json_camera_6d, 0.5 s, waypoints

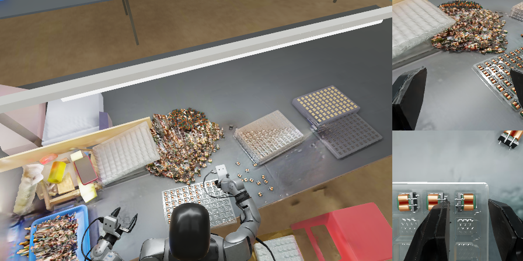R 128 269 1159, -10 12 99, 97 -20 12, 35. L -290 347 921, 34 -60 72, 94 21 -27, 80. Camera 1133, -1 -57 -82
{"right": {"position": [0.128, 0.269, 1.159], "rotation": [-0.215, -0.972, 0.094, 0.971, -0.203, 0.124], "gripper": 0.035}, "left": {"position": [-0.290, 0.347, 0.921], "rotation": [-0.009, -0.773, -0.635, 0.940, 0.210, -0.269], "gripper": 0.080}}

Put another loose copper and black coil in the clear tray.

{"right": {"position": [0.177, 0.281, 1.114], "rotation": [-0.251, -0.965, 0.079, 0.959, -0.237, 0.157], "gripper": 0.035}, "left": {"position": [-0.290, 0.347, 0.921], "rotation": [-0.008, -0.773, -0.635, 0.940, 0.211, -0.269], "gripper": 0.080}}
